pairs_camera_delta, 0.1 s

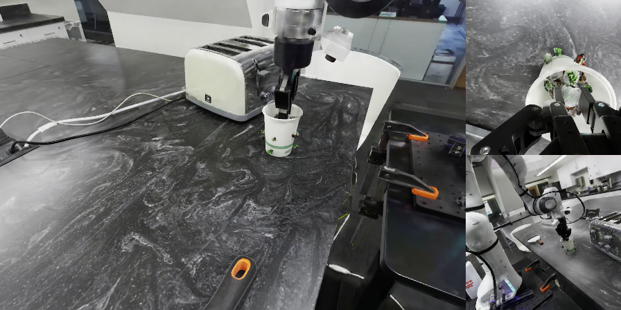R 117 -92 607, 1 80 60, -38 55 -74, 23. Camera 385, 0 -81 -59

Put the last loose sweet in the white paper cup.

position x=-7 y=-2 z=+4 rotation rx=-0.2 ry=-1.1 rz=-0.4 grip=-23
